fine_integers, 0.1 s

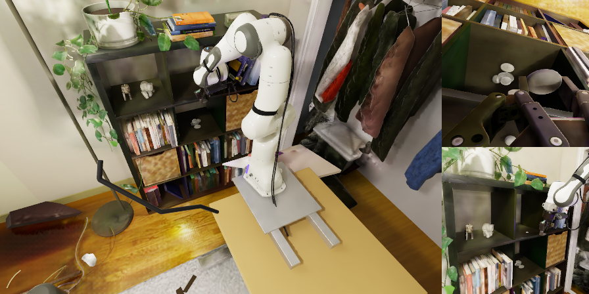R 536 98 397, 24 6 -97, -23 97 0, 40. Camera -646 505 1211, 65 -29 -70, -40 -92 0
53590,9798,39732,-3288,28777,470,3981

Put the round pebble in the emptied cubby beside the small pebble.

57586,12350,43529,-3121,28088,528,18
